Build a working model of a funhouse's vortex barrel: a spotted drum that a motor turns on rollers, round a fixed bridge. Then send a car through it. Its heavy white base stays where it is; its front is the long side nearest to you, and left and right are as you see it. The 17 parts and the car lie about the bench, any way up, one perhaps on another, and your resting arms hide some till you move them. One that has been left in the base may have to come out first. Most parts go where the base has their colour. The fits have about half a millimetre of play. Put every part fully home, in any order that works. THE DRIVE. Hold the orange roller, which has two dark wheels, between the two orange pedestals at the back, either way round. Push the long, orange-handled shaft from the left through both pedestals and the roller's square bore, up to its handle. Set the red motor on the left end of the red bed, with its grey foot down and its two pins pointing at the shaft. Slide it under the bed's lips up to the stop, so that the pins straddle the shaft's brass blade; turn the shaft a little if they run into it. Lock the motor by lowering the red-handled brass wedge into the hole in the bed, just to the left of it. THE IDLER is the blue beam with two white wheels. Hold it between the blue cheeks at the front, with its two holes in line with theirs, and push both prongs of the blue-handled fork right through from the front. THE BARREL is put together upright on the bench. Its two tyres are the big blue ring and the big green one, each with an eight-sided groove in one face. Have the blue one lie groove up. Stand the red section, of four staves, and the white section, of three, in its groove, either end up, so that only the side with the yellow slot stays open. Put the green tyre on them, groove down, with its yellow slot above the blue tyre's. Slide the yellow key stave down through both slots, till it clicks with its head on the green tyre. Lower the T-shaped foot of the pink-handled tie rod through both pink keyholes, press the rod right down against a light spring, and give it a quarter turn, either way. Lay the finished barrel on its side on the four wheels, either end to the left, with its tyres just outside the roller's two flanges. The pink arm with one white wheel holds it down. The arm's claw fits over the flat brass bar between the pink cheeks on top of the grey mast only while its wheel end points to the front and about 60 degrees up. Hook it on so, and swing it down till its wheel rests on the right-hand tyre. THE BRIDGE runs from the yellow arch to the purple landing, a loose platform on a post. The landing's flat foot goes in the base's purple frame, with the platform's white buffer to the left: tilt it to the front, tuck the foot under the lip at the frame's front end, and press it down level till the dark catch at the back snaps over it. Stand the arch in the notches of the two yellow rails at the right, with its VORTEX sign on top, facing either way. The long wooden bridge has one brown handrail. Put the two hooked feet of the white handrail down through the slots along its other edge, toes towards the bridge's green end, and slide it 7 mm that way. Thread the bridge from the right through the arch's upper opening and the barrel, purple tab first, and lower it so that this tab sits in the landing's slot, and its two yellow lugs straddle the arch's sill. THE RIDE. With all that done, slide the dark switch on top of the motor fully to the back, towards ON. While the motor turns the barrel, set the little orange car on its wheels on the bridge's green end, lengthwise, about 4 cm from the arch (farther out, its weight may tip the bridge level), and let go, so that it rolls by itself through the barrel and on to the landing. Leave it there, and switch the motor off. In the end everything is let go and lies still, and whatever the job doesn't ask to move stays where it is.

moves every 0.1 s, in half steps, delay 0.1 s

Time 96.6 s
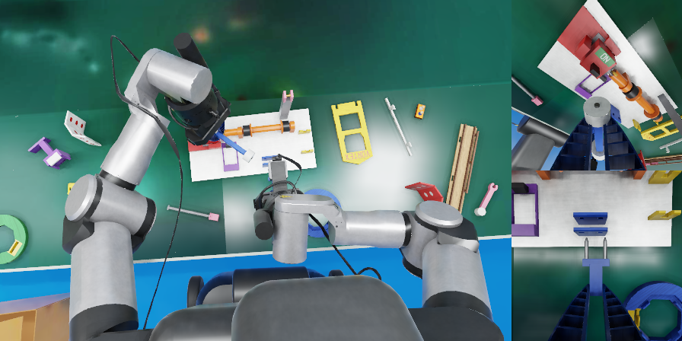C581 R512756274496594535599500512016e581682245 L483735306523597487548501588012e439667257

L560516468500446500490
L560522464500444500490
L562530462500450498490
L556538462500454500490
L541546470500466500490
